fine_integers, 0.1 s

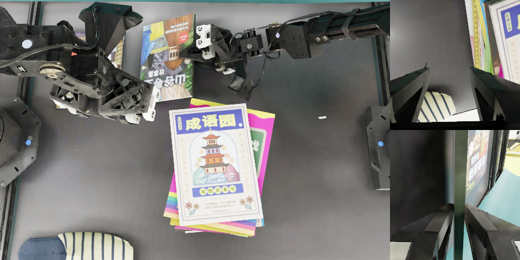R 196 38 66, -2 90 -43, 1 43 90, 9. L 3 129 247, -2 -16 -99, -18 -97 16, 36. Camera -169 0 809, 25 2 -97, 2 -100 -2
19635,3768,6580,-1,-26426,-16656,868,289,12916,24680,29681,-2776,-144,3615

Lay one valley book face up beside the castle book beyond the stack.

19334,3845,6164,90,-26391,-16633,0,-64,12612,24625,29689,-2573,-125,3582
